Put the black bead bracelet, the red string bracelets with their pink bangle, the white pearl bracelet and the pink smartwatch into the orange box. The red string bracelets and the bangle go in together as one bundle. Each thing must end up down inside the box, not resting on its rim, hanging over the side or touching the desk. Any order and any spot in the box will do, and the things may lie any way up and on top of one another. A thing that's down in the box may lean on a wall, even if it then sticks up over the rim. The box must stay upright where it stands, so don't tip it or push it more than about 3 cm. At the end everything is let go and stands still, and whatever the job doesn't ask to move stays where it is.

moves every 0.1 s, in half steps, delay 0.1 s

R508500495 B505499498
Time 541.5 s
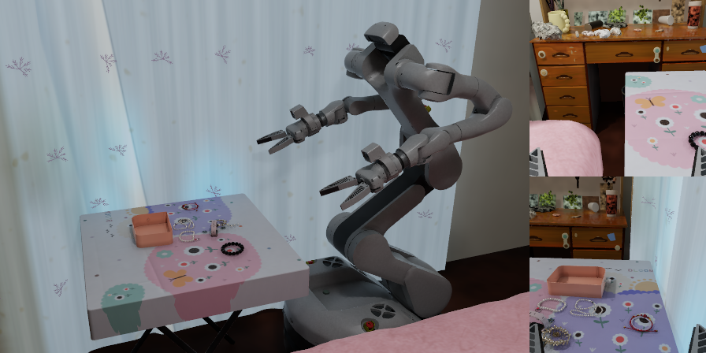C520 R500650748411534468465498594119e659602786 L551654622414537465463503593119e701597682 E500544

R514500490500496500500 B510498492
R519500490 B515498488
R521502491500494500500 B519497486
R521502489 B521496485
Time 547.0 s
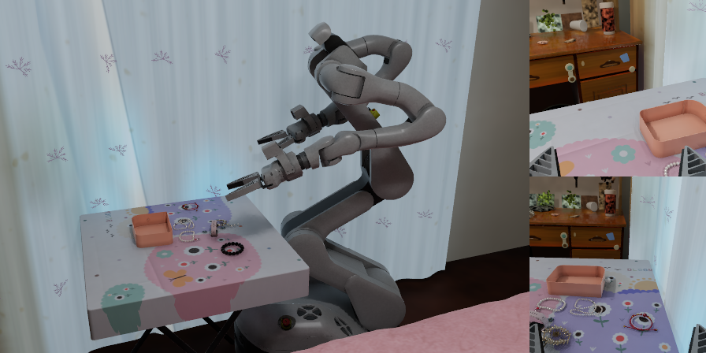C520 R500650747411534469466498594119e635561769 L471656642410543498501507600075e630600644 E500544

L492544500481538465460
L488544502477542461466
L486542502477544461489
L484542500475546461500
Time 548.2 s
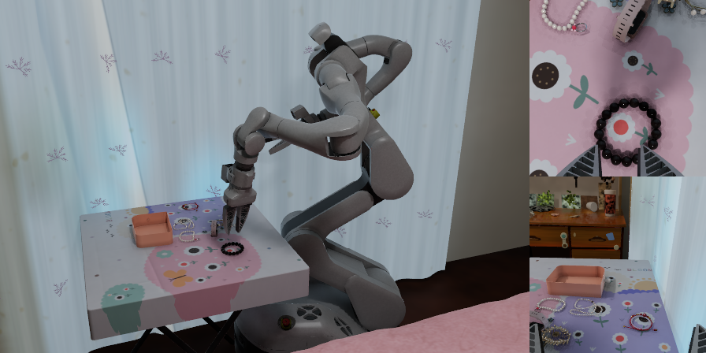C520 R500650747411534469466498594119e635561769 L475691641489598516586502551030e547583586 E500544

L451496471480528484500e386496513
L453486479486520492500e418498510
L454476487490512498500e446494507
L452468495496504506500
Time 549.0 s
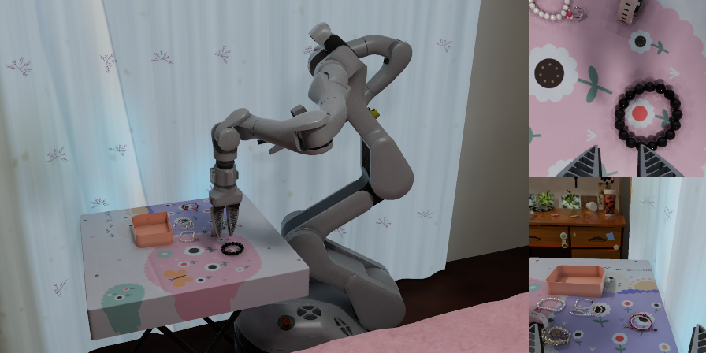C520 R500650747411534469466498594119e635561769 L469691638497600508592500540030e531581588 E500544

hold
hold
L494522514
L487544530
L487564532
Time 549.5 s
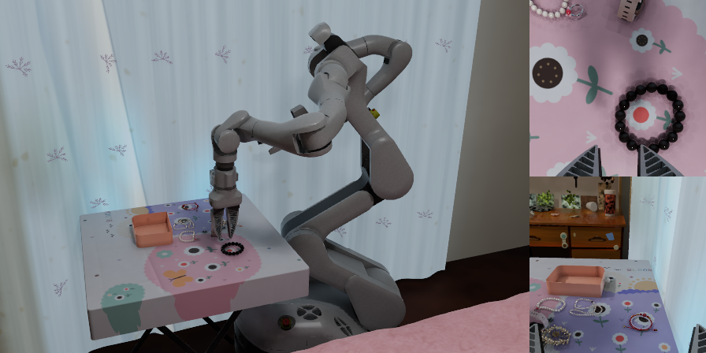C520 R500650747411534469466498594119e635561769 L468695640498600507592499540030e529584589 E500544

L487576524
L496562514
L500540510
L498518504502502500476
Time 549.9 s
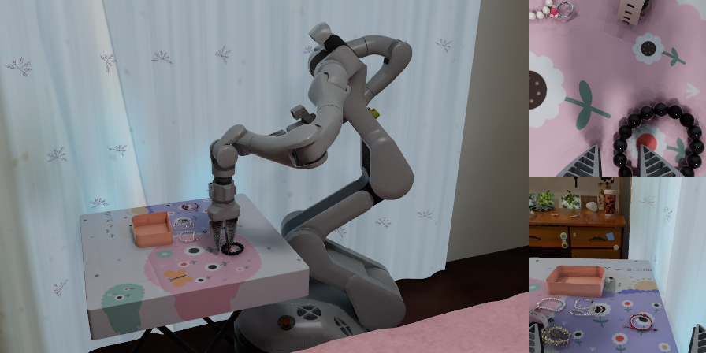C520 R500650747411534469466498594119e635561769 L466707643497600508591500541030e526592591 E500544

L500508502502502500477
L500502500500500500493
hold
hold
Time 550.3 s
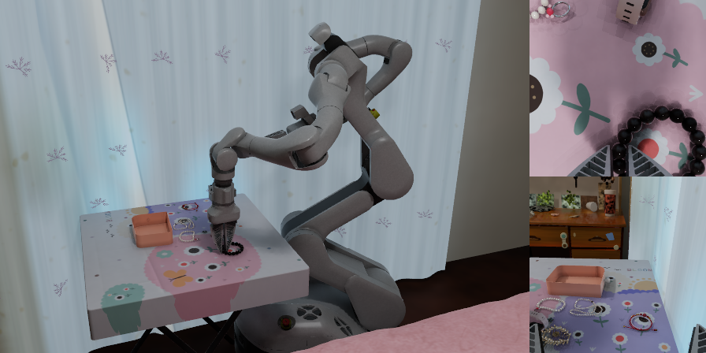C520 R500650747411534469466498594119e635561769 L466708643497600508592499540011e526593591 E500544

hold
hold
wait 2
L500480500
L500462500
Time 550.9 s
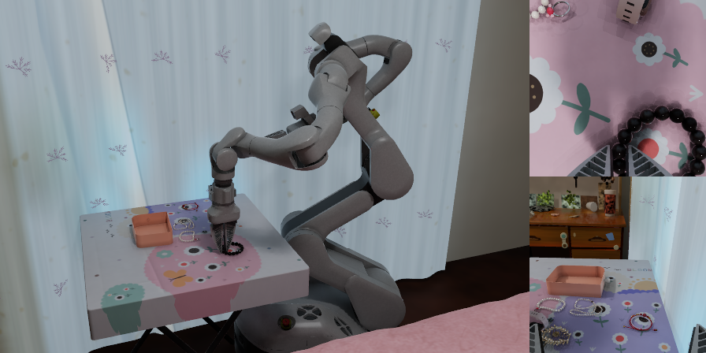C520 R500650747411534469466498594119e635561769 L467707643497600508592499540011e526591591 E500544

L498428500
L496402498
L492382496
L492374496
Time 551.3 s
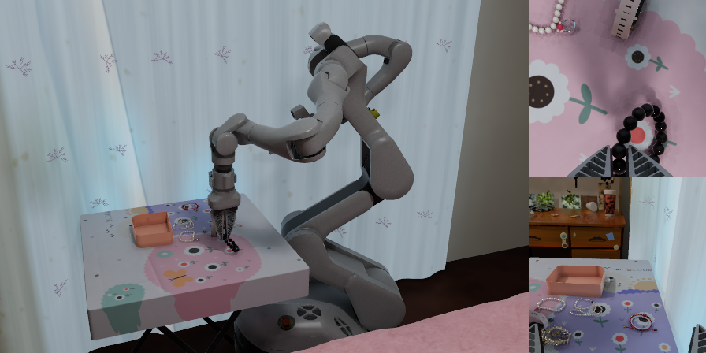C520 R500650747411534469466498594119e635561769 L468690643498600508592498540011e526583589 E500544

L476386507500500504491
L462404515500498506491e476398499
L447432523502496508491e458394509
L425438522502494512491e456410515
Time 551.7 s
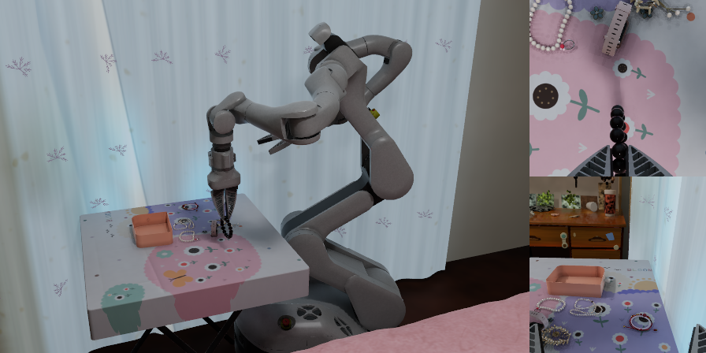C520 R500650747411534469466498594119e635561769 L469678646502599511592494539011e523571589 E500544

L430444514500494514491e470438511
L442454507500498514491e488466506
L468472503500500508491
L496494502
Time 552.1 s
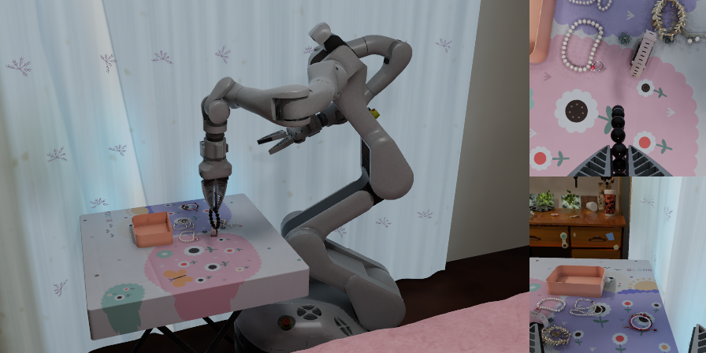C520 R500650747411534469466498594119e635561769 L460671648496599510591500541011e519562590 E500544

L496496502
hold
hold
hold
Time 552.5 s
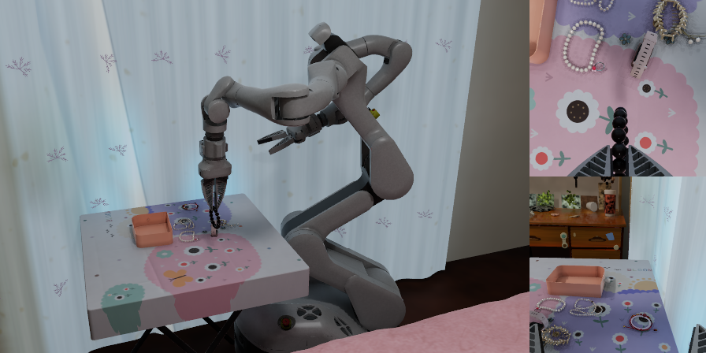C520 R500650747411534469466498594119e635561769 L459671648495599510591500541011e519561590 E500544

hold
hold
hold
L478498515504498502491
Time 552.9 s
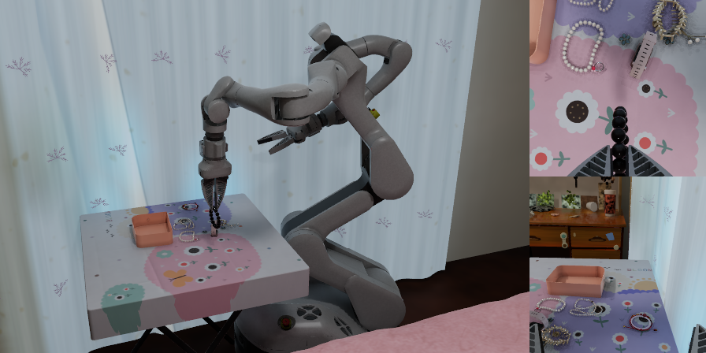C520 R500650747411534469466498594119e635561769 L460671648495599510591500541011e517562591 E500544

L457500531506498502491
L429504554508498504491
L408502574510498504491
L400504583512496504491
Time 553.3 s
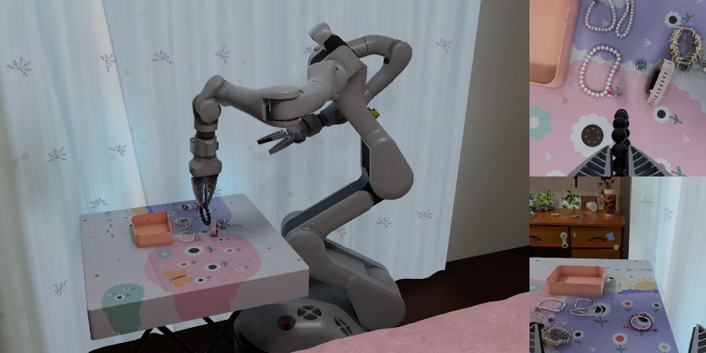C520 R500650747411534469466498594119e635561769 L446670657492599515590500544011e509564596 E500544

L394504589514496506491
L394506589514498506491
L396506589512498504491e428504568
L394502587512496506491e432498572
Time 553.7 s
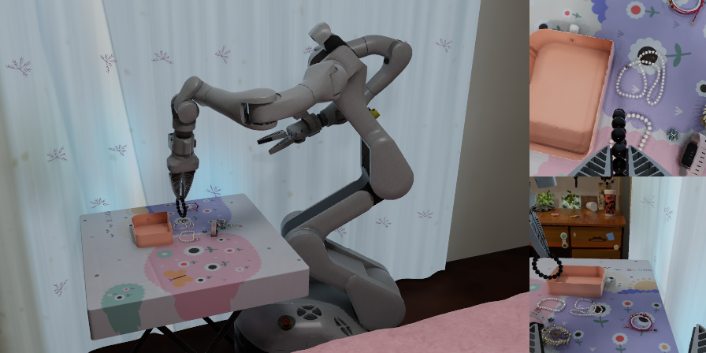C520 R500650747411534469466498594119e635561769 L425672674488596524588499547011e495568607 E500544

L388494587512496508491
L416526564508498506491
L447558543506500502491
L472586515
